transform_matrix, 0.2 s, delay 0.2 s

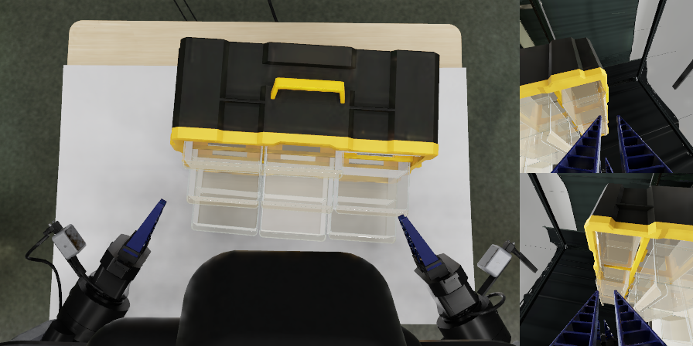R 214 -226 256, 86 47 19, 23 -1 -97, 21. L 233 145 283, 83 -49 28, -31 2 95, 22. Camera 134 -5 1233, 16 0 -99, 0 -100 0
right matrix: 0.456 0.228 0.860 0.214 -0.882 -0.014 0.471 -0.226 0.119 -0.974 0.194 0.256; gripper: 0.021
left matrix: 0.469 -0.308 0.827 0.233 0.872 0.017 -0.489 0.145 0.136 0.951 0.277 0.283; gripper: 0.022

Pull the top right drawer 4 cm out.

right matrix: 0.433 0.371 0.822 0.280 -0.881 -0.020 0.473 -0.233 0.192 -0.928 0.318 0.275; gripper: 0.022
left matrix: 0.469 -0.307 0.828 0.233 0.873 0.018 -0.488 0.145 0.135 0.951 0.276 0.283
